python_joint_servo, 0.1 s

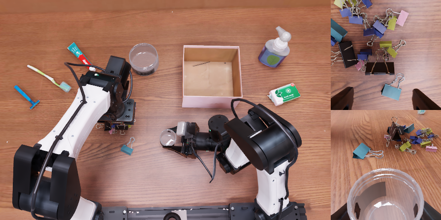R joints 29 121 20 74 -48 -20, 235 21 31, 17 94 -30, 98 -18 -1, 50. L joints -16 97 69 -62 0 -11, 286 168 99, 0 -1 -100, -8 -100 1, 56. Camera 25 32 908, 33 0 -94, -3 -100 -1
right.servo_j([0.509, 2.112, 0.355, 1.294, -0.841, -0.343])
right.gripper.move(0.050)
left.servo_j([-0.275, 1.695, 1.206, -1.081, 0.001, -0.197])
left.gripper.move(0.056)

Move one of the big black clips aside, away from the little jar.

right.gripper.move(0.045)
left.servo_j([-0.264, 1.729, 1.142, -1.011, 0.001, -0.224])
left.gripper.move(0.057)
